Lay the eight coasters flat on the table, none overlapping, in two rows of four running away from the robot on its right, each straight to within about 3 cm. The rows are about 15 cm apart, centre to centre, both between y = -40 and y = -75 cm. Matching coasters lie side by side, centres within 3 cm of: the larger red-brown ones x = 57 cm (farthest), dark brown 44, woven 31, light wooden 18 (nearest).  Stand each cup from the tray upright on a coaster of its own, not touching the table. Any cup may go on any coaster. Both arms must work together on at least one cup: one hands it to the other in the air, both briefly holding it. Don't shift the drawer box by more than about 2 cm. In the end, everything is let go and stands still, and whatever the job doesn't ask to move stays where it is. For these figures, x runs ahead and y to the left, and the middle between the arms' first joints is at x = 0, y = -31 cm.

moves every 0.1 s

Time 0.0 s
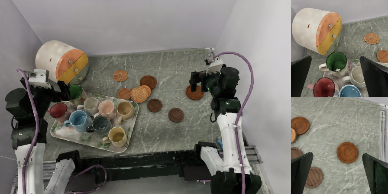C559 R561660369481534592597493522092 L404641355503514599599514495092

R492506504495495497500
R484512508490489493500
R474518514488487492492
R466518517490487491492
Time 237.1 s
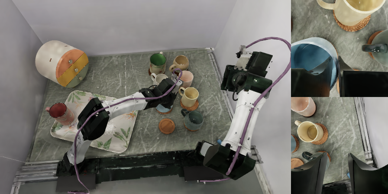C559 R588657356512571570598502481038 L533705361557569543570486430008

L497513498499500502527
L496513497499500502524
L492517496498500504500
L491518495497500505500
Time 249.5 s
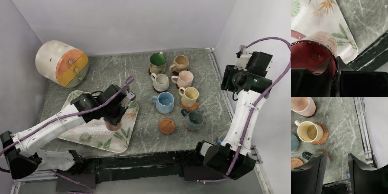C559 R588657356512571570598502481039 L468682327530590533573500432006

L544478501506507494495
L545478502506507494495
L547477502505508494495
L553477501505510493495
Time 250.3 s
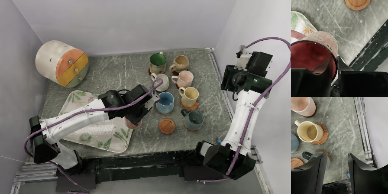C559 R588657356512571570598502481039 L492681327537589528560500420006

L545478497503512494495
L543480495503513495495
L543480494502514495495
L551478495503515495495
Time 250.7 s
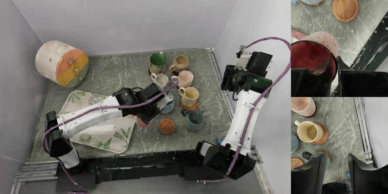C559 R588657356512571570598502481039 L505681327540588524551500414006

L542480495503513494495
L540483492502514495495
L539486491501515496495
L545484493502516495495
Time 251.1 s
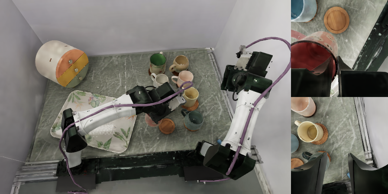C559 R588657356512571570598502481039 L517682327543588519540500408006

L545496493502521495495
L536507490501525496495
L524505489501521496495
L518506492501520495495
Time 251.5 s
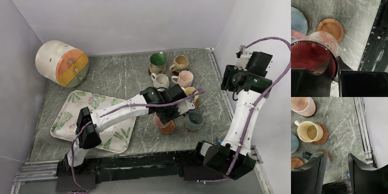C559 R588657356512571570598502481039 L525690326543590509523499403006

L515502494502517492495
L513504496502516492495
L510505496502514493495
L511497497502510492495
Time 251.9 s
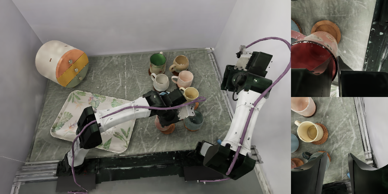C559 R588657356512571570598502481039 L525697324543590502510498401006

L513492499502507491495
L513490500502504491495
L512489500502503491495
L511489500502502492495
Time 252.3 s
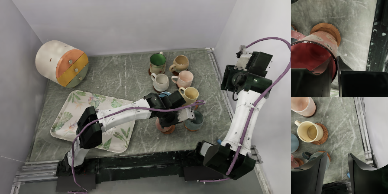C559 R588657356512571570598502481039 L526701324545589502507498400006

L510488500502502492495
L509490500501502493495
L507489499501502494495
L505489498501501495495
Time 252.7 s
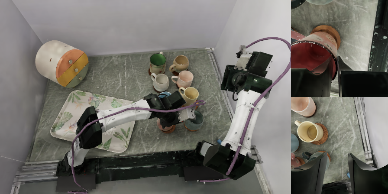C559 R588657356512571570598502481039 L527701325547588502506500400006

L504489498500501495495
L503489498500501496495
L503489497500501496495
L503489497500501496495
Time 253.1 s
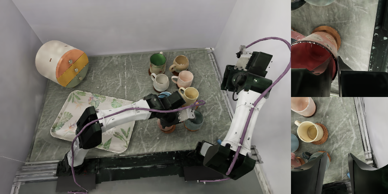C559 R588657356512571570598502481039 L527701325548588503506500400006

L503489498500501496495
L503489498500501497495
L503489498500501497495
L503490498500501497495
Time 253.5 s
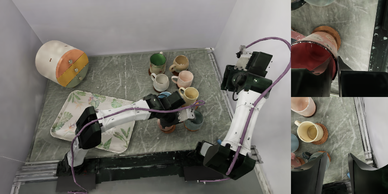C559 R588657356512571570598502481039 L527701325548588503506500400006

L503490498500501497495
L502490499
L502491500
L501491501
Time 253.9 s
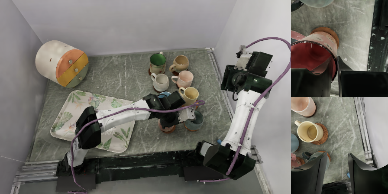C559 R588657356512571570598502481039 L528700324549587501505498400006

L501492502
L501494502
L501498502
hold
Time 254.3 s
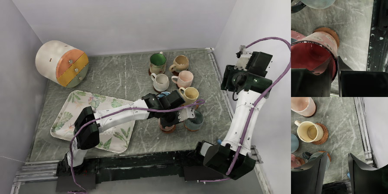C559 R588657356512571570598502481039 L528698324551586502505499400006

L501501502
L501501502
L501501502
L501501502
L501501502
L501501502
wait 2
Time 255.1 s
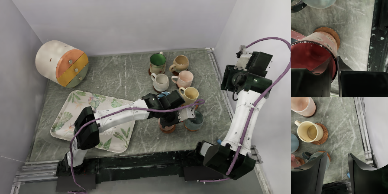C559 R588657356512571570598502481039 L528698324550586502505500400006

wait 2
L502504500
L503508499
L504512499
L504516499
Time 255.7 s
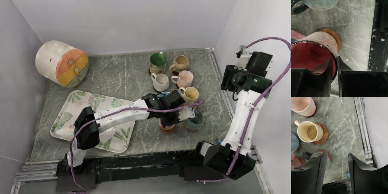C559 R588657356512571570598502481039 L529698325552585503505501400006

L502517499
L499518498
L497519497498500504529
L496519497498500504529
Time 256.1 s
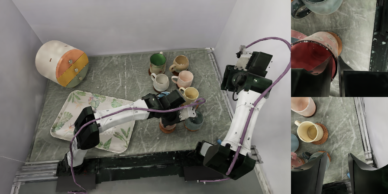C559 R588657356512571570598502481039 L531697326554584505506502400020

L495519496498500504526
L492521494497500506500
L490522494496500507500
L490519494496500507500
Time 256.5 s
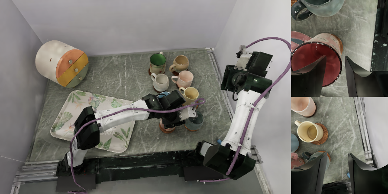C559 R588657356512571570598502481039 L531698326555583505506502400034

L492516495497500506500
L490499495497498505500
L489481496498495503500
L490462498499493501500
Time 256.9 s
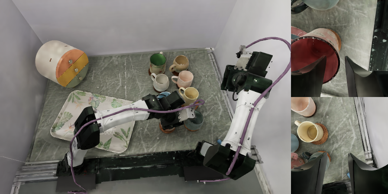C559 R588657356512571570598502481039 L528700325550586504507500400034

L493443501500492498500
L486429505502491494500
L474427506502490494500
L458442508502488494512
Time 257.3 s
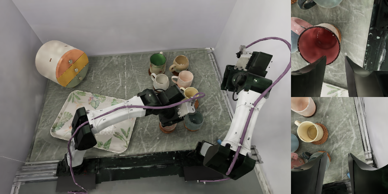C559 R588657356512571570598502481039 L525687325551586507513501401035

L451451510502486493512
L452465514503484493509
L455473516503484492513
L462477517504484491512
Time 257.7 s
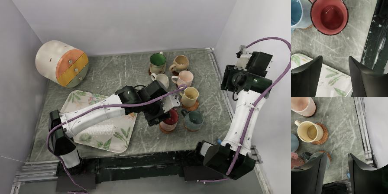C559 R588657356512571570598502481039 L509679326551585514525501403052

L461479517504484491509
L474478516504488491500
L475476516505488490512
L473477516505488490512
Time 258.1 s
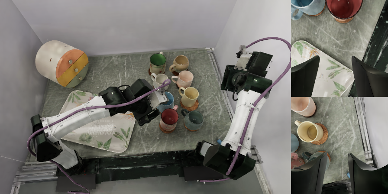C559 R588657356512571570598502481039 L498677329552582522535502406064

L463480516504486491509
L469479515504488491500
L469477515505488490511
L468479515505488491511
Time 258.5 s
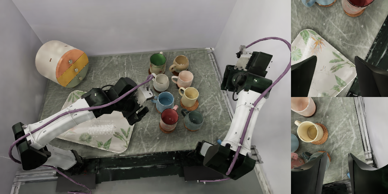C559 R588657356512571570598502481039 L487674331553580529545502411074

L461482515504487492509
L469482514504488492500
L469482513504488492512
L471484511504489493512
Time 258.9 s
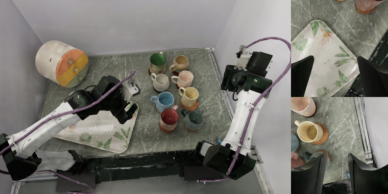C559 R588657356512571570598502481039 L475671334553576537555502417086

L469487511503489493509
L471486511503490493500
L482488507503493494500
L487489505502494494500
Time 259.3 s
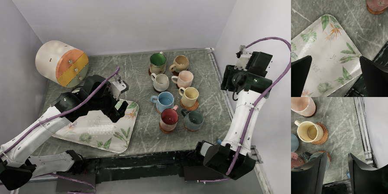C559 R588657356512571570598502481039 L466669337551573545564503423090

L490491503501494495500
L489492504501493494500
L490490504502493494500
L490490504502493494500
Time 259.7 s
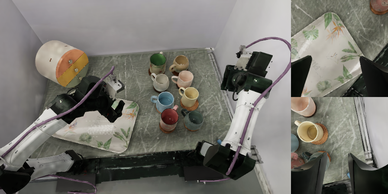C559 R588657356512571570598502481039 L463669337550573547567502426090

L492490505503493494500
L492491506503493495500
L492491506503493495500
L495490507503494495500
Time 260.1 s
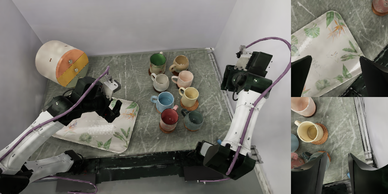C559 R588657356512571570598502481039 L460669337549572549570501429090

L497490507503495495500
L499491506503496496500
L500491506503497496500
L500491506503497496500
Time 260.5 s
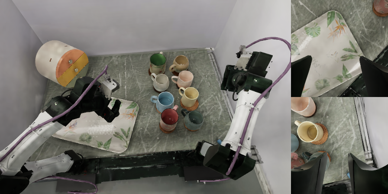C559 R588657356512571570598502481039 L459668337549571550572500430090

L500491506503497496500
L501491505503498497500
L501493503503499498500
L501496502
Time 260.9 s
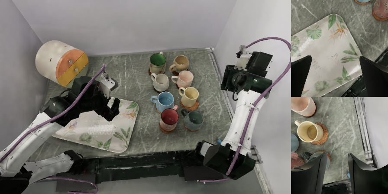C559 R588657356512571570598502481039 L459667338550569553573499431090

L501498501
hold
hold
hold
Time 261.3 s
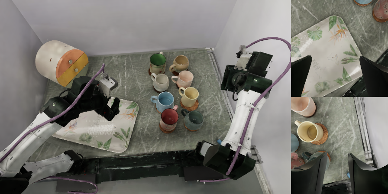C559 R588657356512571570598502481039 L460666339550568553573500432090

hold
hold
hold
hold
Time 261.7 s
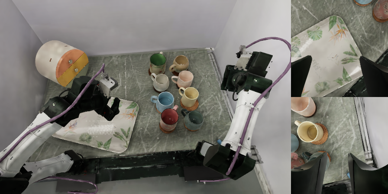C559 R588657356512571570598502481039 L460666339550568553573500432090

hold
hold
hold
hold
